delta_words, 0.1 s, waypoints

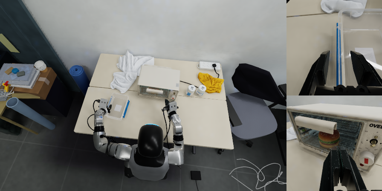R 176 997 499, -31 11 94, 95 1 31, 0. L -242 1081 503, 20 60 78, 97 -1 -24, 37. Camera 1131, 1 88 47, 100 -2 0

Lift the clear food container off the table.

R left 1 up 3 away 1 tipnear 1 L right 1 down 1 away 3 tipaway 1 close 37
